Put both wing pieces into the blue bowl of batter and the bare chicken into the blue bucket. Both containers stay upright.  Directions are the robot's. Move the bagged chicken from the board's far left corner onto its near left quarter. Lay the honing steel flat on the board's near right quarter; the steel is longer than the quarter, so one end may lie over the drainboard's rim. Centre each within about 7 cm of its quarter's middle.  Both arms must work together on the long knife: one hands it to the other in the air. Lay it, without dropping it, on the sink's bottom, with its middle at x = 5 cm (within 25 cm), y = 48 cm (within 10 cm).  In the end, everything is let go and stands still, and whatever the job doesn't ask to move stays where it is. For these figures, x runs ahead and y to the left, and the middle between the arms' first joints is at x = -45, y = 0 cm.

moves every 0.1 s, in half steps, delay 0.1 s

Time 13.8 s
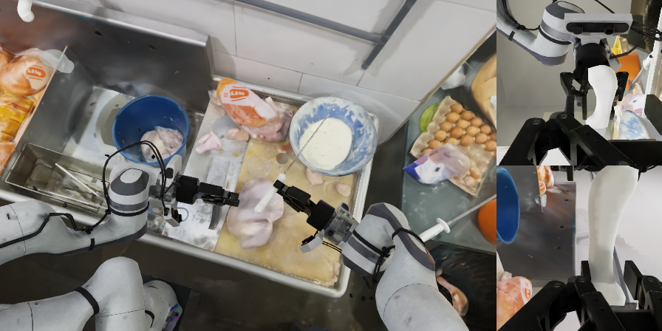C572 R520748318418500557500400500038e574653208 L499747305597500478500600499071e366679250

R501498496 L565500486502508502500
L553498491502506500500
L543496499
L534494505502502500500
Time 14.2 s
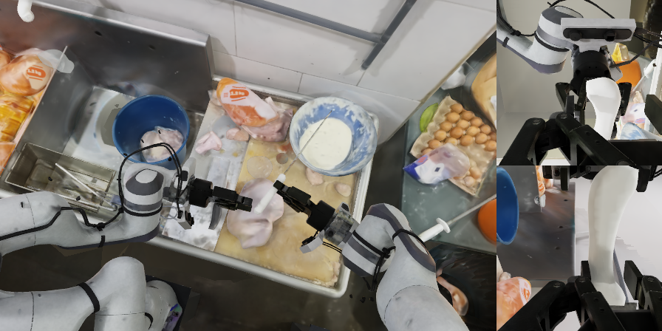C572 R520747317418499557501400500038e574652208 L507748302597500474499600498071e367680257

L530494506e519494531
L526494507
L526496507
L528498506
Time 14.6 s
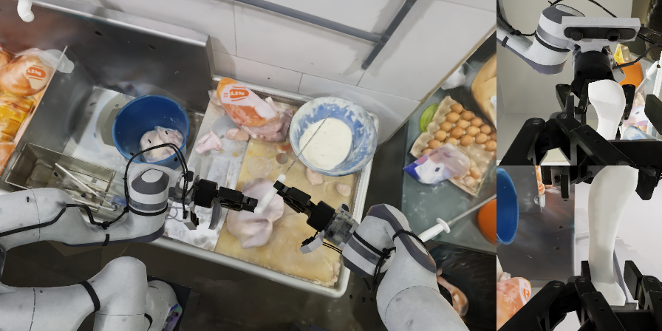C572 R520747317418499557501400500038e574652207 L510747302597500474500600498071e368680259

L524498507
L522496508
L518496508
L514496509
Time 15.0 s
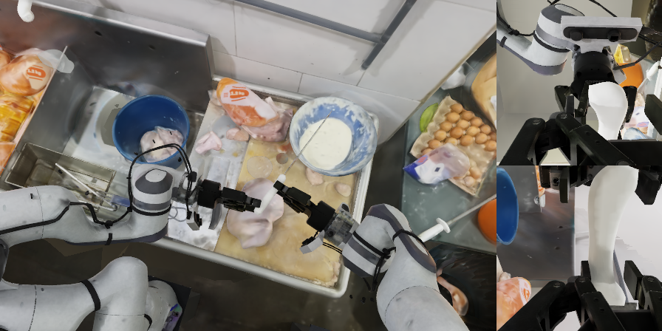C572 R520747317418499557501400500038e574652207 L512747301597500474500600497071e369680261

L512496508
L512496508
L512496508
L509498506
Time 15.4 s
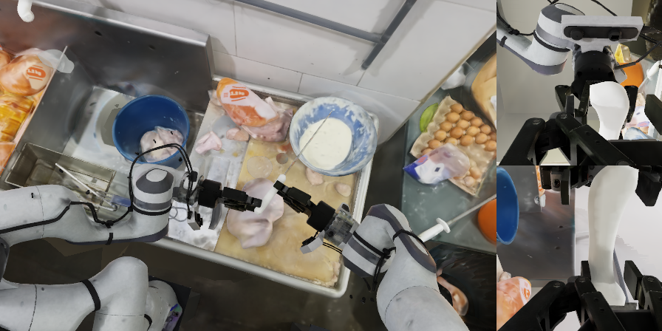C572 R520747317418500558501400500038e574652207 L512747302597500474500600498071e369680262

L507500505
L505500503502502502460
L500502502502502502460
L498504500500502500460
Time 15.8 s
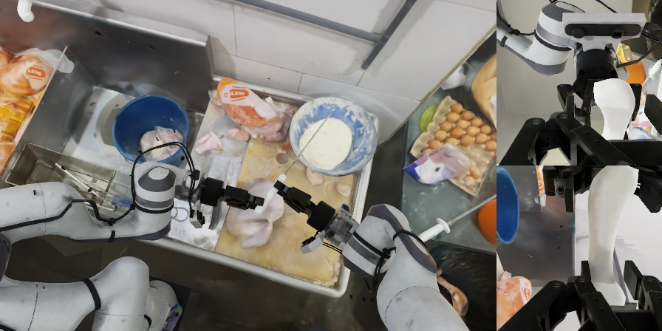C572 R520747317418500558500400500038e574652207 L514746303596500474500600499064e370680263

L498506498500502502460
L497506497500502502460
R498504500 L497504497500502500465
L497504497500502500465
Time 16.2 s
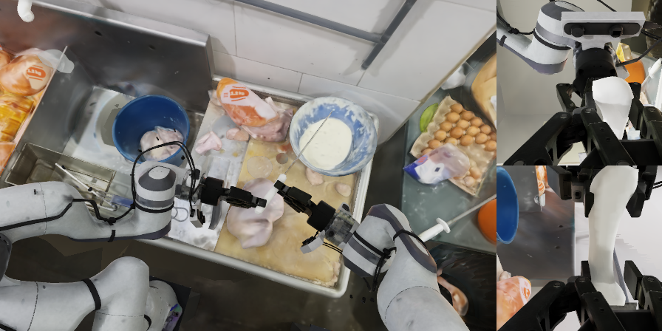C572 R520747317418500558501400500038e574652207 L514746303596500474500600500035e370680264

L497504497500502500465
L497504497
L497504497
L497504497
L497502497
L497502497
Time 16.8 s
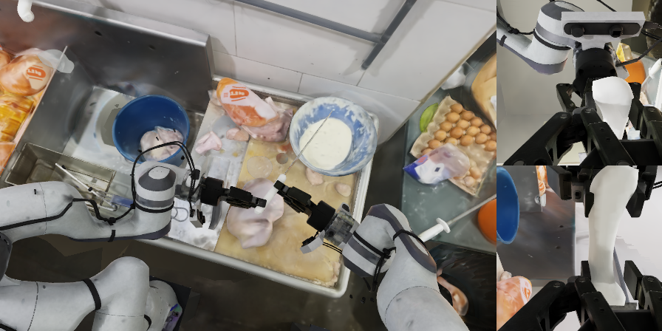C572 R520747317418500558500400500038e574652207 L513747303596500474500600499035e370680264

L499502496
hold
hold
hold
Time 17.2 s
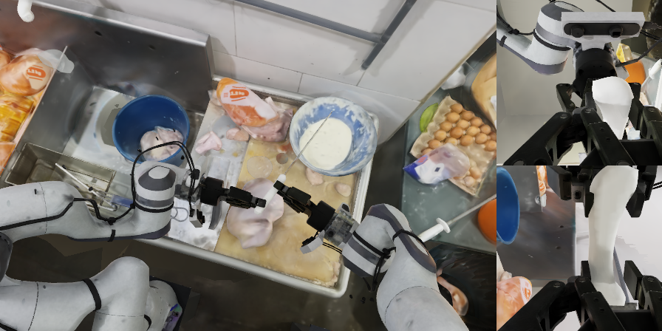C572 R520747317418500558500400500038e574652207 L513747303596500473500600499035e370680264

hold
hold
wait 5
R500500502500500500521
R500498502500500500521
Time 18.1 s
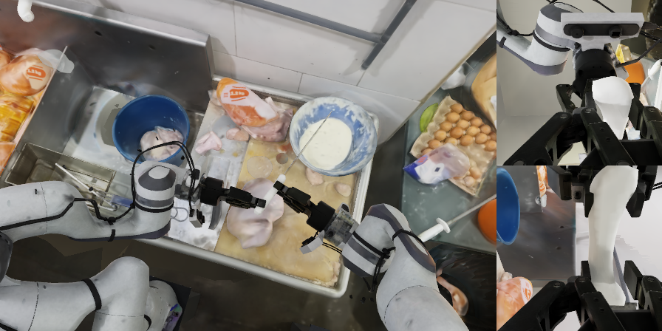C572 R520748317418500557500400500038e574652208 L513747303596500473500600500035e371679264

R500498502500500500521
R500500502500500498517
L499494506
R502504498 L500492508
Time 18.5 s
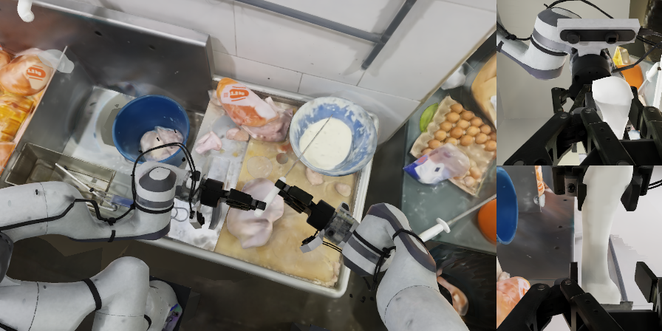C572 R520747317418499557501400500059e574652208 L513748301596501472499600500035e371679264

R501506496 L500492510
R501506496 L500492510
R499506496 L500492508
R499504496 L500492508
R499502496 L500492508
R497500497 L500494508
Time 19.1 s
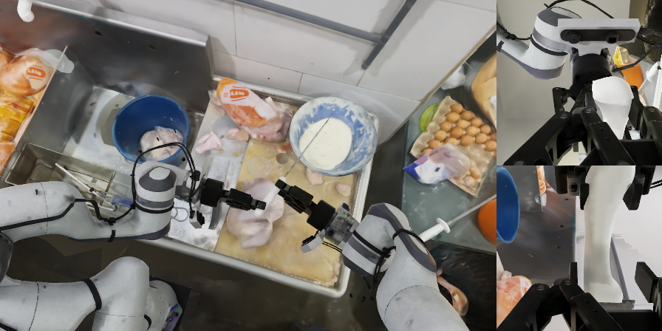C572 R520747318418500558500400500060e574652208 L513748302596501472499600500035e371679264

R517500482 L492494512
R533498471 L486494513
R538496469 L484496512
R544490468 L472498504
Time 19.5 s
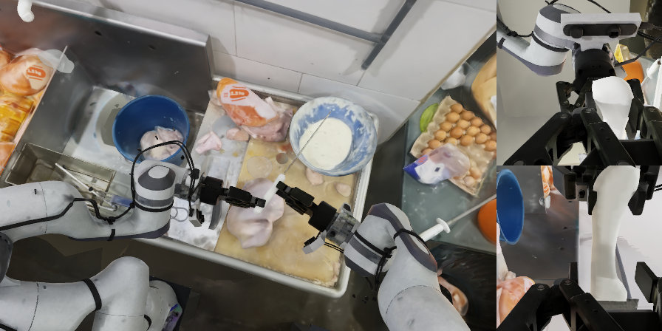C572 R523750316418503557498400502060e574652207 L513747304596500473500600500035e370679263

R538482465503502505500 L463500498
R531478465503502505500 L459504492
R527476466506502507500 L459506488
R522476469506500507500 L466510483
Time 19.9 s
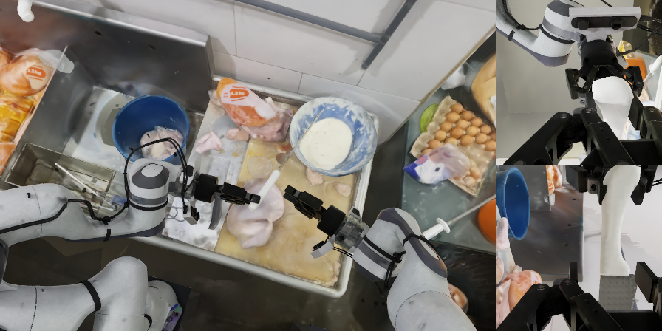C572 R527750314418504557497400502060e576652205 L509745306597499474501600500035e369679260

R518476472506500507500 L471512478
R517478474506500507500 L474514475499504504490
R517478474503500505500 L474514475499504504490e508482470
R517478474503500505500 L477514476499504504490e510480469
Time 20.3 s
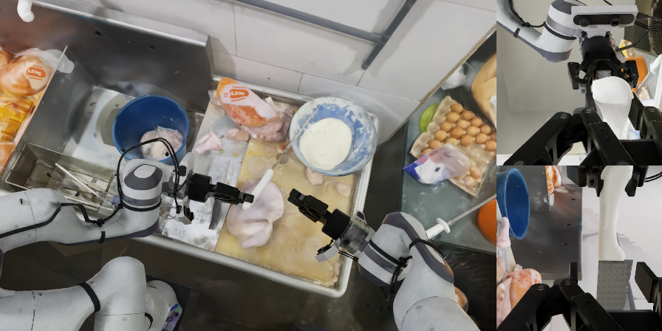C572 R530750311418503557497400502060e577652203 L505745306597498475502600500035e368679256

R512476479503502505500 L481514477499506506490
R508476482506502507500 L487516478501506506490
R503478483506502507500 L493516479501506506490
R501480485505500505500 L495514478501506506490
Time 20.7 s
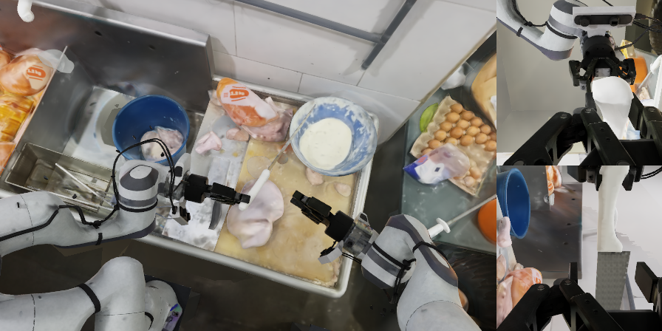C572 R532750310418503557498400502060e578652202 L503745305597497475502600499035e368678254

R501480485505500505500 L496512480501504506490
R501480487505500505500 L496512480501504506490
R502482489505502505500 L496512482499504504490
R502486491 L496510489
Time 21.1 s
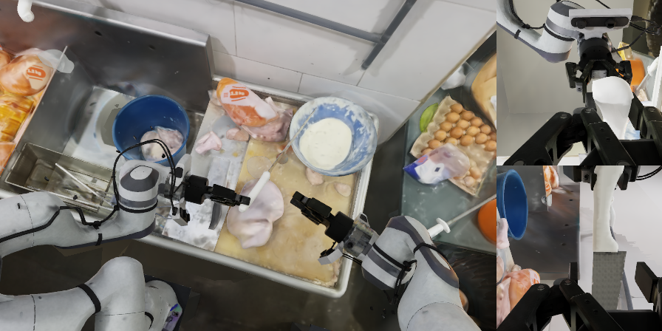C572 R532749309418502557499400501060e578652201 L503746304597499474501600500035e369677254

R501492494 L497506495
R502496498
hold
R501504504
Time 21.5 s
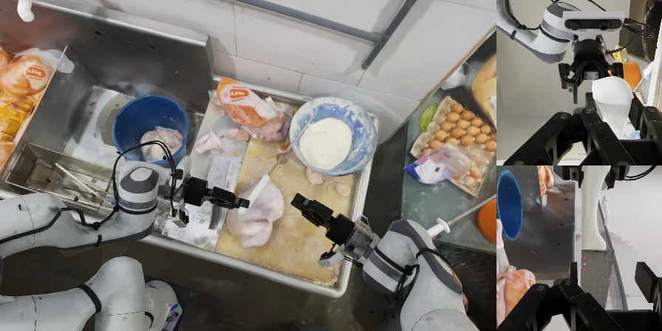C572 R532747308418499558501400500060e579652199 L502747303596500473499600499035e370676253

R501504504 L500496502
R499506504 L500496502
R499506504 L500496502
R499506504
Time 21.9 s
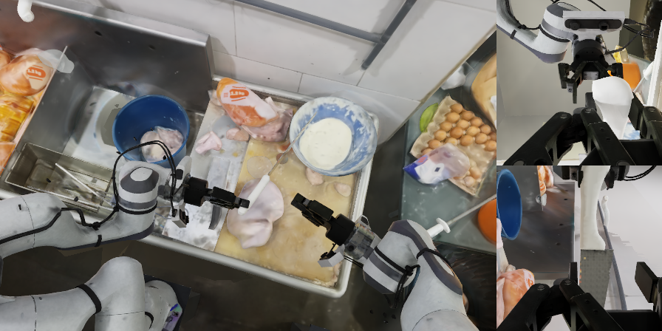C572 R532747308418499558501400500060e579652199 L502747303596500473500600499035e370676253

R499506504
R499504504
R499504504
R499504504 L496496511504498501490e499500496
R499504504 L484496532513494503490e506492489
R499504504 L465496567528490506490e515480476
R499504504 L441496607546486515490e529464465
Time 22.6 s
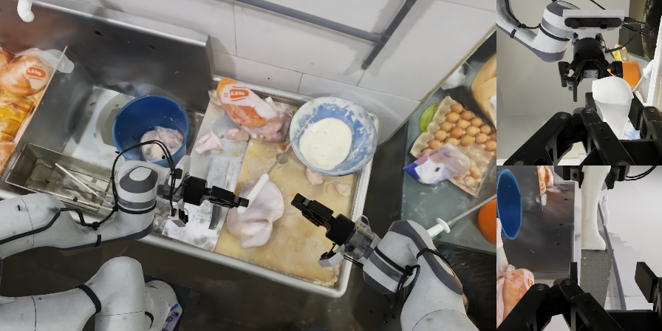C572 R532747308418499558500400499060e579652199 L501747304596501474499600501035e370676252

R499504504 L412494645564482523490e550446457
R499504504 L386492674578482532490e575428451
R499502504 L361486691591484544490e600416452
R499500504 L336476699598488557490e625408461
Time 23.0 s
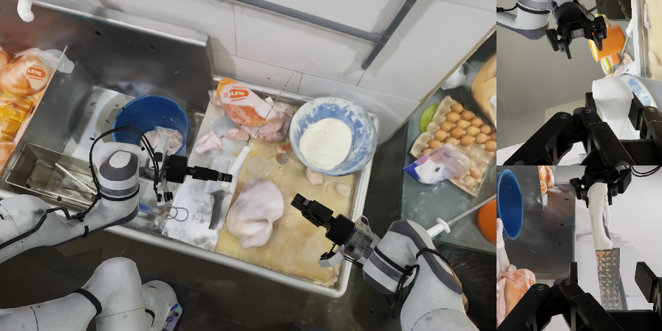C572 R532747308418500558500400500060e579652199 L488744325598515486490595529035e373672245

R499498504 L318466700602494568490e646406473
R499498504 L302456696601502581490e664408492
R499498504 L291450688597512590490e676418518
L287448680587520600490e680430548
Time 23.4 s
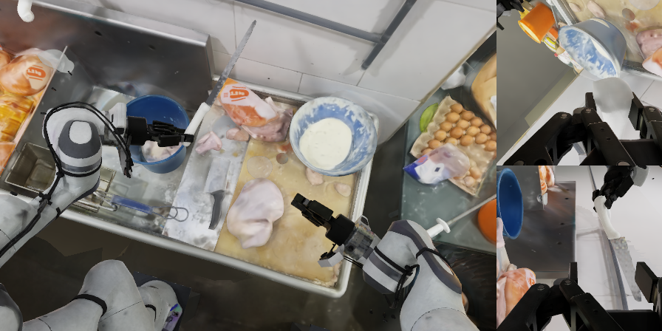C572 R532748308419500558500400500060e578652199 L454735356586549512458555572035e390660238

L285450673576530607490e678446579
L290458665563538611490e669466611
L293470659549548612490e652486639
L297488652534554609490e627510663
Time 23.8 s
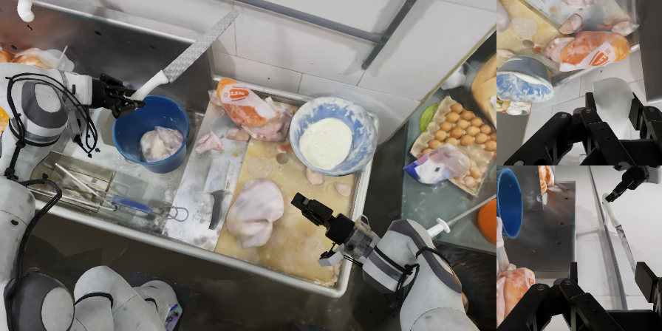C572 R532747309419500558500400500060e578652200 L424726375559577526453506588035e408654242

L298508645518560603490e594532682
L299530639506564595490e558554694
L296548629496566585490e521572694
L296566617487566572490e487590687
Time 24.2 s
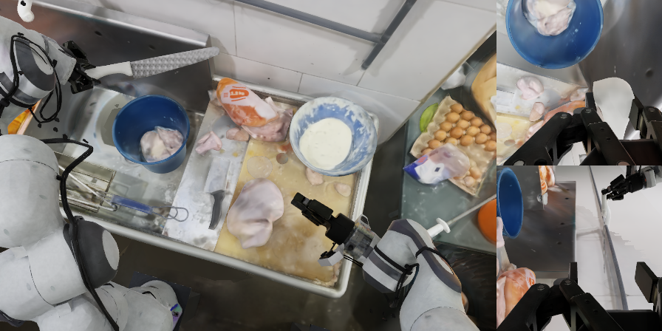C572 R532748309419500558500400500060e578652200 L393727392520595525482478596035e420656262

L297580601480564559490e455604673
L297588582477562548490e429614656
L302594567477558538490e412620633
L308594549479556527490e401622609
